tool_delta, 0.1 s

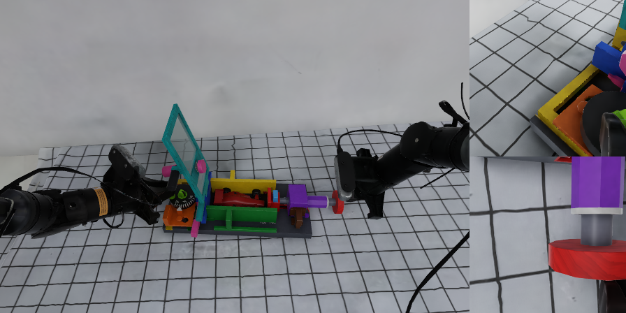R 231 526 380, -25 93 27, 5 -27 96, 14. L -160 484 371, 65 50 57, 65 1 -76, 13. Camera 577, -3 72 69, 100 4 0

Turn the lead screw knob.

R498489514502500502486 L500500500500500500487
